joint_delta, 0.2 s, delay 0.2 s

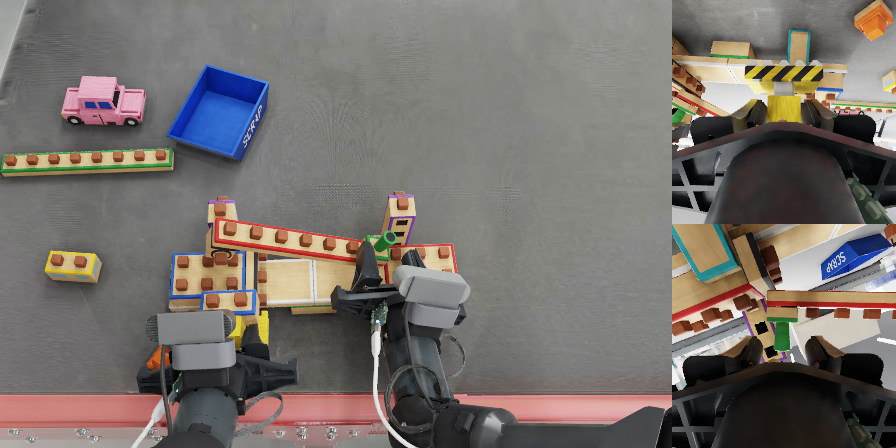R joints 58 87 -29 68 -60 -13, 314 -104 136, 96 8 -26, 2 93 36, 40. L joints -72 74 -45 56 62 -104, 218 86 136, 76 -5 -65, 0 100 -7, 31. Camera -6 -4 840, 46 -5 -88, -4 -100 3

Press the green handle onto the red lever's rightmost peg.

R501497502494492505499 L500501500517503501469
